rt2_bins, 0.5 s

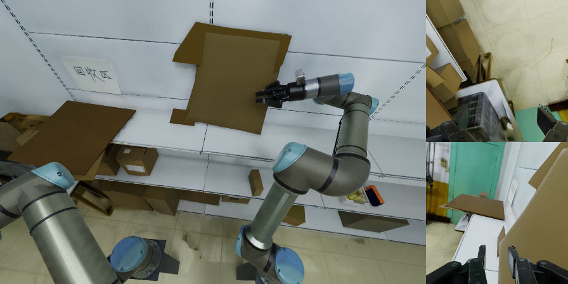R 550 -167 790, 10 94 -32, 98 -3 20, 31. L 97 667 632, 20 43 -88, -92 40 -2, 87. Camera -56 1 1184, 65 2 -76, 7 -100 3

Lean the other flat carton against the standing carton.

0 122 150 123 118 118 131 164 128 128 128 128 128 128 1
